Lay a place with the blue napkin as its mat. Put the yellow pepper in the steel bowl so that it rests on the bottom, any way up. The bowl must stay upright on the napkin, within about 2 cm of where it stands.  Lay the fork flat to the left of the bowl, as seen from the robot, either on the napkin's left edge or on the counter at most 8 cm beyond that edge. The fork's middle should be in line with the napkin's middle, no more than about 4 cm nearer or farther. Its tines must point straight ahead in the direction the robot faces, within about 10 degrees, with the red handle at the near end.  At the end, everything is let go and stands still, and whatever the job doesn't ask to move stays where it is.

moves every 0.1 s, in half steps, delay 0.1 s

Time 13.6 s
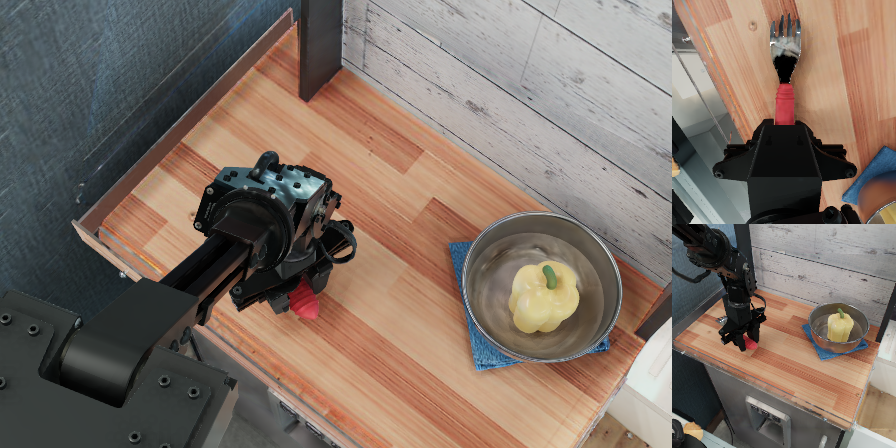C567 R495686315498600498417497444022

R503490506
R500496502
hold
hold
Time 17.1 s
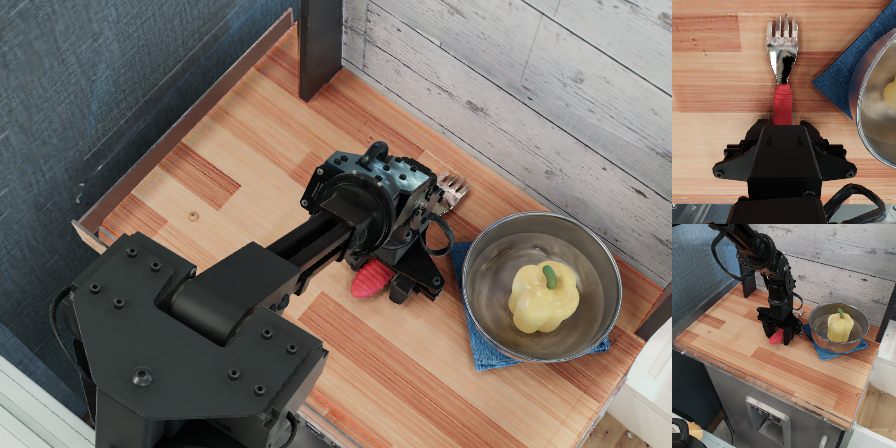C567 R512691320498600499421499562033

R493396497504500497518
R484398490507500495510
R473416480507500495500
R470444478506500497500
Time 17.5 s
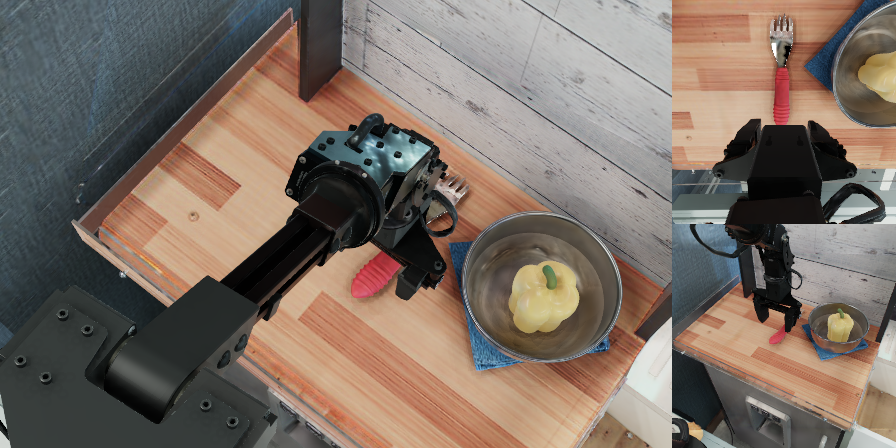C567 R510676317498600499422499562050

R473464480
R482480489
R487488496
R490494498
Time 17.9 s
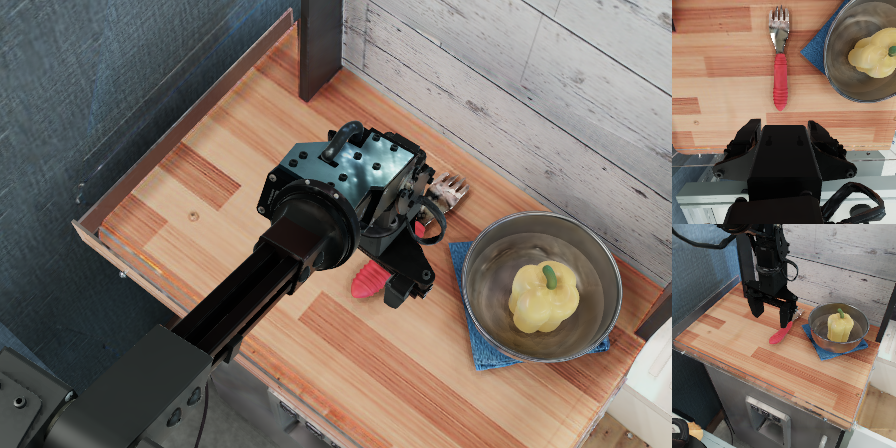C567 R508670314499600500423499563050

R490494498
R490496498
R490494500
R492496499
R494498499
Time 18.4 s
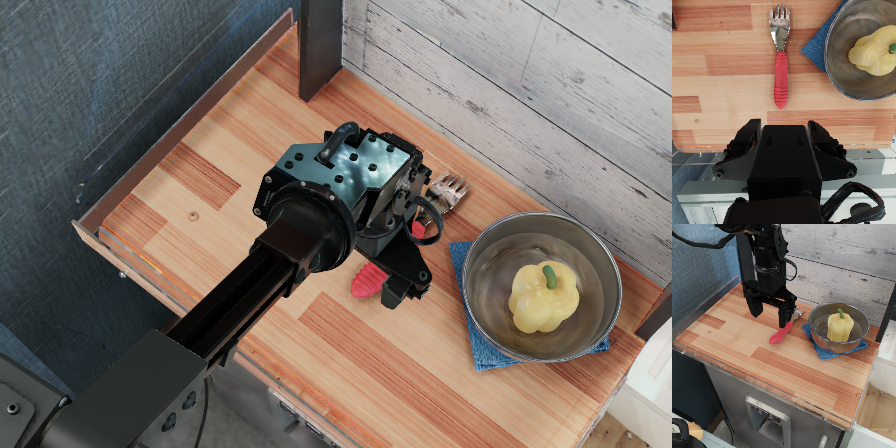C567 R508670314499600501423499563050

hold
hold
hold
hold
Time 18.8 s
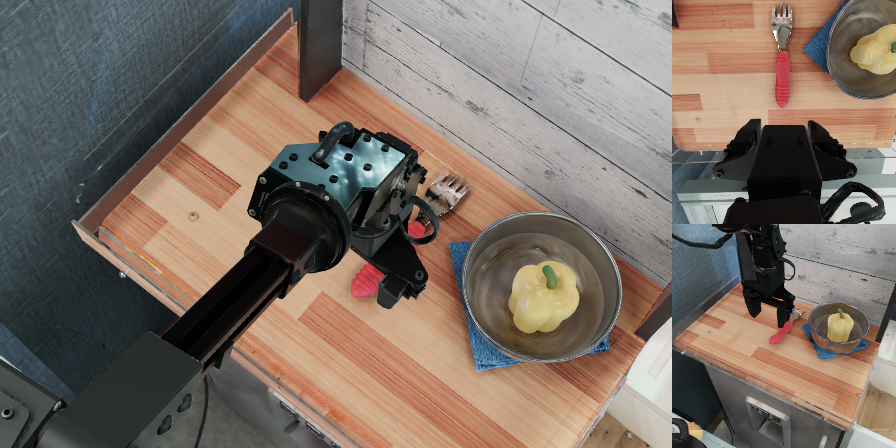C567 R507670314499600501422499563050

hold
hold
hold
hold
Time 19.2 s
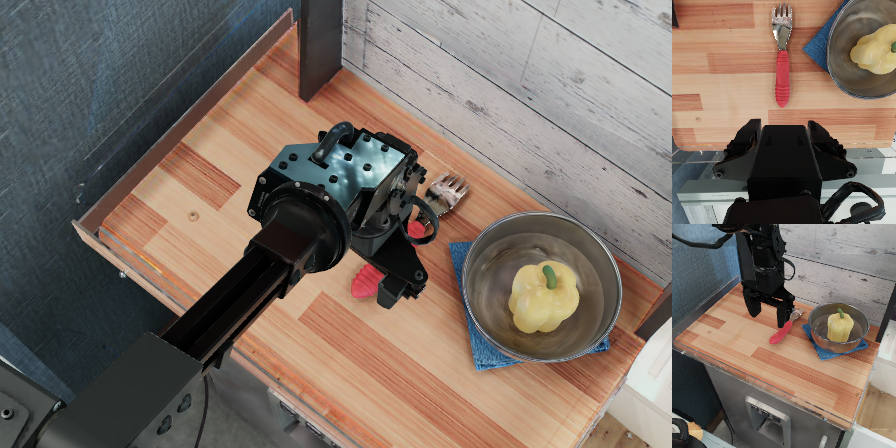C567 R507670314499600501422499563050

hold
hold
hold
hold
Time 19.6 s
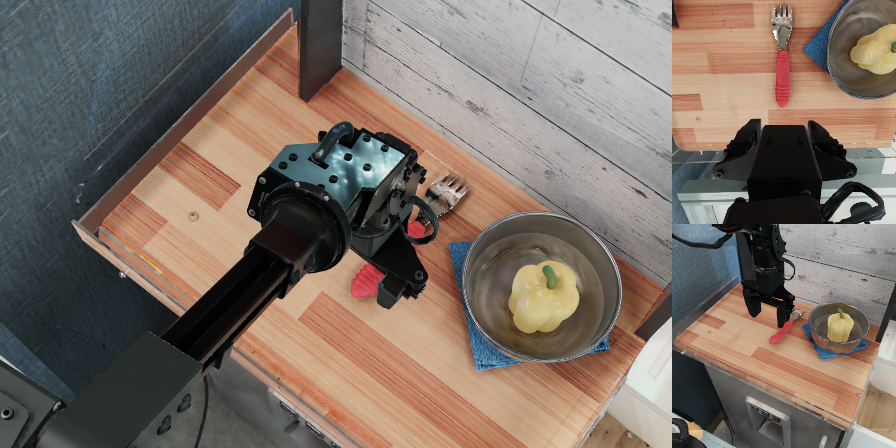C567 R507670314499600501422499563050

hold
hold
hold
hold
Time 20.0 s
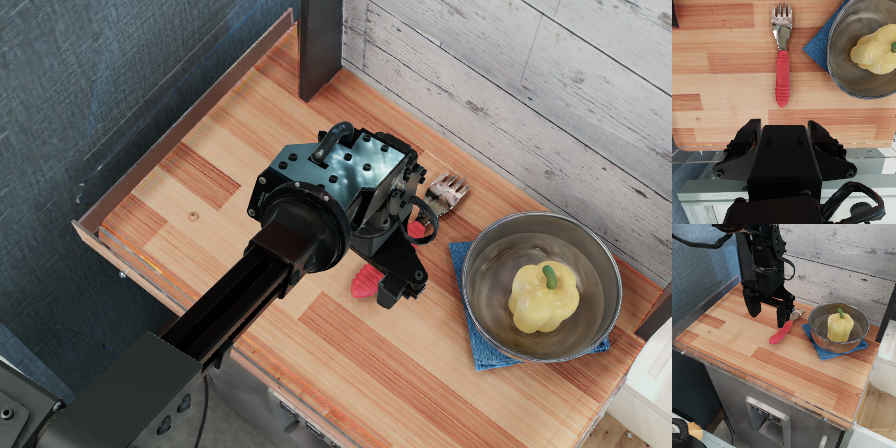C567 R507670314499600501422499563050

done
